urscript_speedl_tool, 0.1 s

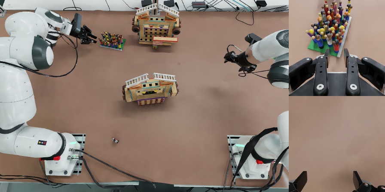R 473 842 463, -4 97 25, 85 17 -50, 88. L -339 976 738, 73 69 3, 5 0 -100, 32. Camera 1044, -1 95 33, 100 1 0

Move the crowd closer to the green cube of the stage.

speedl(in_tool([0.000, 0.000, 0.000, 0.00, 0.00, 0.00]), a=5) # right
rq_move(0) # right
speedl(in_tool([-0.003, 0.000, 0.083, 0.00, 0.00, 0.00]), a=5) # left
rq_move(162) # left
